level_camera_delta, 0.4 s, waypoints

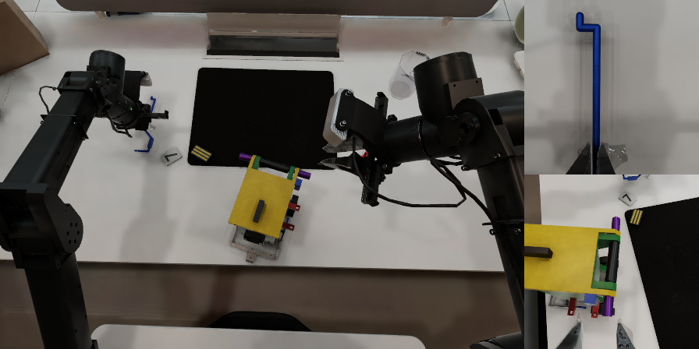R 111 484 215, -69 71 14, 23 3 97, 23. L -284 722 404, 10 96 26, 99 -7 -10, 4. Camera 756, 0 94 35, 100 0 0

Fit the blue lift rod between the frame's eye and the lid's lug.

R441470470552483484501 L565441408483477499496
